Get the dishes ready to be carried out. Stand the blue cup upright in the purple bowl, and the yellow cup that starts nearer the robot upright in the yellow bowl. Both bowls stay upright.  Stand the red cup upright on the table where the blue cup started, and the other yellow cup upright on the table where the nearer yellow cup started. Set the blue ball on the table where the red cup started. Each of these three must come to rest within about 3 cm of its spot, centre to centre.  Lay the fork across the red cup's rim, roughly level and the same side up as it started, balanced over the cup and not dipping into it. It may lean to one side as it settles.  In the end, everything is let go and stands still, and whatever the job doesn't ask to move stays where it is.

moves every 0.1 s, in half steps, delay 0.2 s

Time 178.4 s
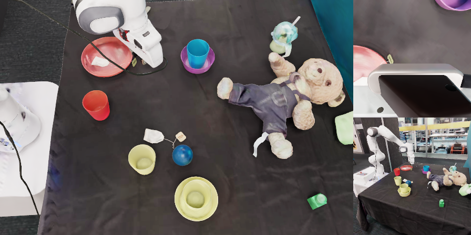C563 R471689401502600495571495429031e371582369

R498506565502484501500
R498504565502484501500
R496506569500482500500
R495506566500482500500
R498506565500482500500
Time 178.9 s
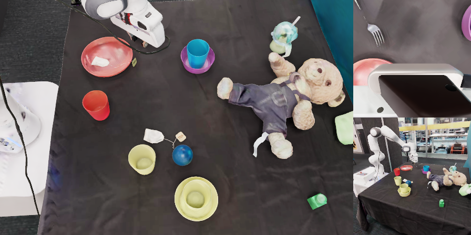C563 R470691419502600497582497442031e376583372

R498504565502482501500
R497504567501482503500
R498506565499482502500
R498506565500482500500
R497508567500482500500
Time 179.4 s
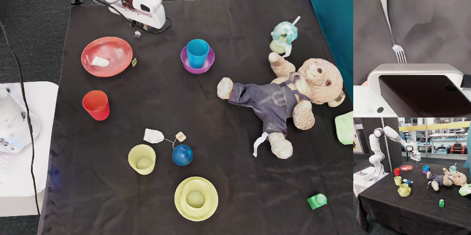C563 R468692437501600499591498458031e383585376

R498510565500484500500
R500512557500486500500
R501510535500490500500
R501516523500494500500
R501520519500494500500
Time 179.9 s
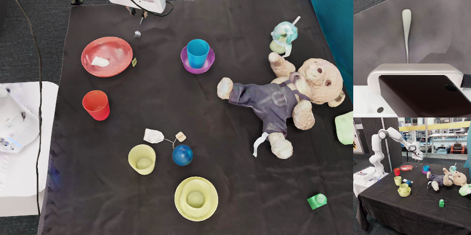C563 R467695453501600500596499471031e391589380

R499524522
R502518517501496498500
R501510510
R501510510
R501510510498498499500
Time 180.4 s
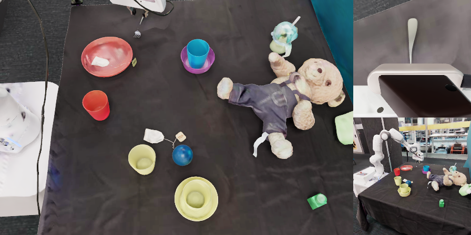C563 R467700459500600501597500476031e396592382

R500510512
R501510510500498500500
R501508507
R502504504
hold
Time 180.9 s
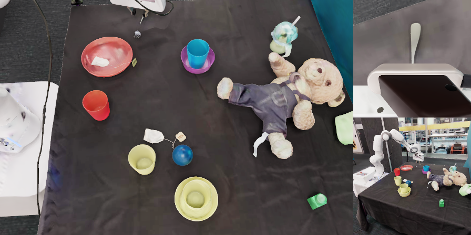C563 R466702461499600500598501478031e398593383

hold
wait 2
R501526498
R500552500
R500554500
R502532501
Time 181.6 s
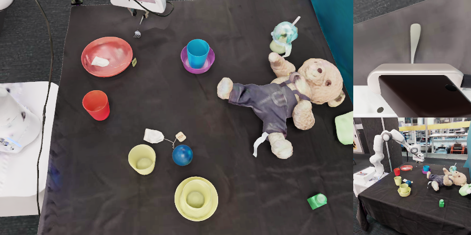C563 R467706462500600500598500478031e399594384

R501506498
R500504500
R500504500500500500468
R500502500501500498468
R500500500501500498484
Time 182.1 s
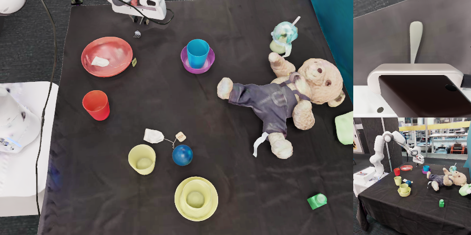C563 R467712462500600500598500478023e402597385

hold
hold
hold
R498486499
R500472500
R500448500
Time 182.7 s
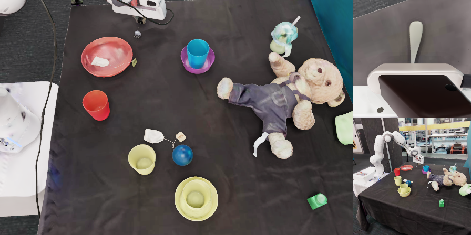C563 R467712462500600501598500478003e403597385

R497436501
R498458499
R497488501
R500508500
hold
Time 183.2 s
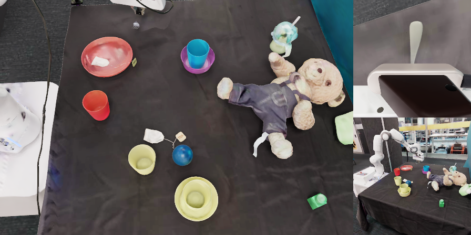C563 R467701461501600500598499478003e397593383

hold
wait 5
R495476488
R492452473
R486448451
R480466443
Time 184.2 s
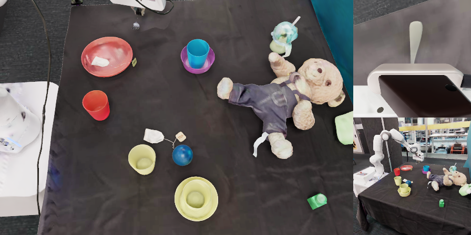C563 R467701461500600501598500478003e397593383

R480486438
R481486436
R479488435
R480490434
R482492435
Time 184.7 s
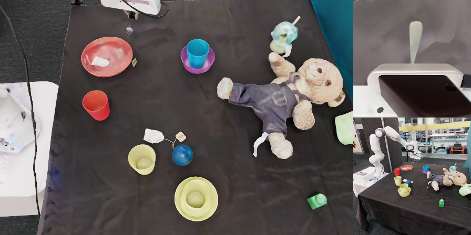C563 R462691445500600500598500478003e381585376

R482492435
R479492435
R480492434
R482492435
R482492435
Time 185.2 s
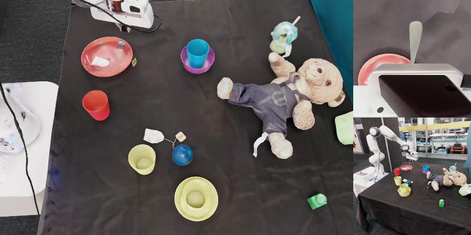C563 R457688427500600501598500478003e367582372

R479492435
R480490434
R480490434
R480492434
R479492435
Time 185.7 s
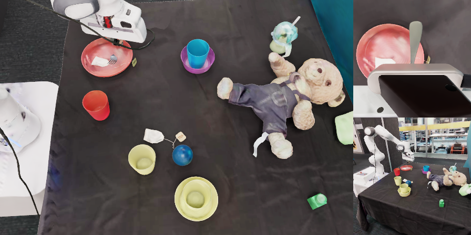C563 R453686410500600501598500478003e355581369

R481492436
R482490435
R480492434
R480492434
R480492434
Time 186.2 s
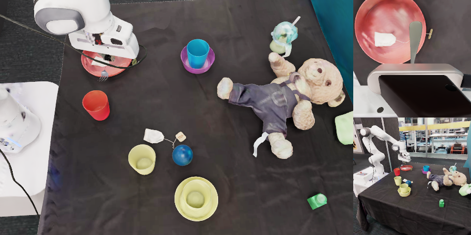C563 R448684393500600501598500478003e343582365

R481492432
R480492434
R481496436
R484500443
R489502459
